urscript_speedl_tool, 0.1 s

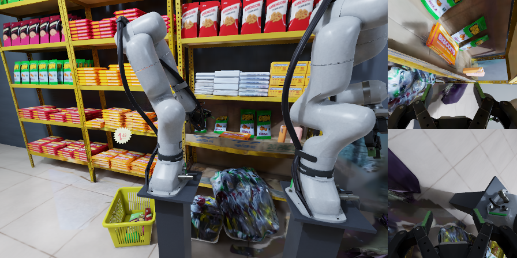R 777 350 705, -10 87 -49, -81 -36 -47, 82. L 109 320 1158, 80 45 40, 50 -87 -3, 85. Camera 1032, 0 29 96, 100 1 0

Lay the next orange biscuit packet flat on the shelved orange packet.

speedl(in_tool([0.000, 0.000, 0.000, 0.00, 0.00, 0.00]), a=5) # right
rq_move(24) # right
speedl(in_tool([-0.016, 0.003, -0.020, -0.03, 0.02, 0.01]), a=5) # left
rq_move(15) # left
